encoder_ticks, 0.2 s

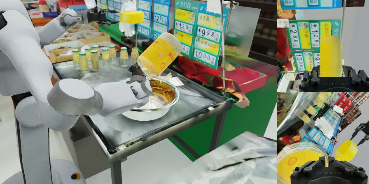R joints -37 24 -27 95 -74 7 41, 515 -146 297, 51 86 6, -58 29 76, 6. L joints 60 -52 -37 -117 -141 10 -33, 598 201 469, 88 -47 0, 0 0 100, 54. Camera -8 -1005 702, 46 74 -49, 85 -53 0
1627,2322,1743,3129,1205,2130,2511,6,2735,1462,1629,713,439,2166,1673,54

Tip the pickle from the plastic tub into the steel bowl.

1644,2299,1752,3156,1297,2222,2458,0,2735,1462,1629,713,439,2166,1673,43
